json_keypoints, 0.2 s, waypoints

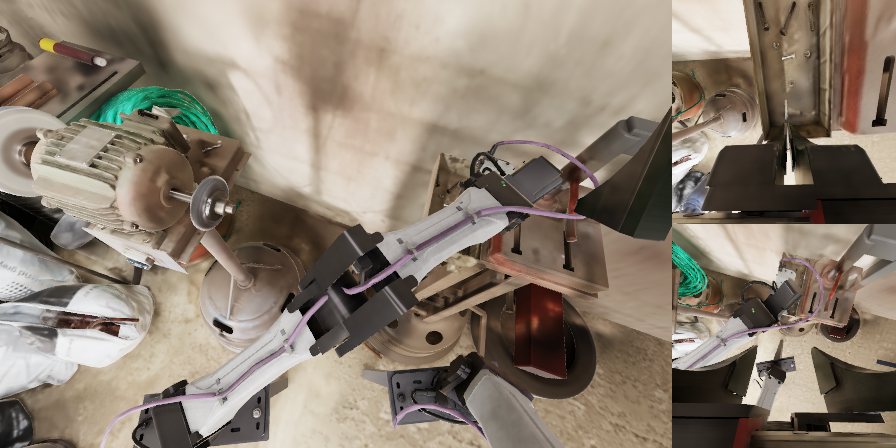R 163 -288 1355, 69 -14 -71, -20 -98 0, 87. L 321 -304 1031, 53 -27 -80, -46 -89 -1, 3. Camera 60 8 1552, 46 -7 -88, -8 -100 4
{"right": {"points": [80.2, -272.1, 1440.4, 173.9, -236.0, 1355.7, 152.8, -340.9, 1355.1]}, "left": {"points": [256.9, -272.1, 1126.8, 315.7, -314.3, 1030.5, 326.1, -294.3, 1030.7]}}

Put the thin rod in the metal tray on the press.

{"right": {"points": [80.8, -271.6, 1440.5, 174.1, -235.4, 1355.4, 152.6, -340.2, 1354.5]}, "left": {"points": [280.3, -280.4, 1055.9, 340.2, -320.5, 959.4, 349.2, -302.6, 959.7]}}
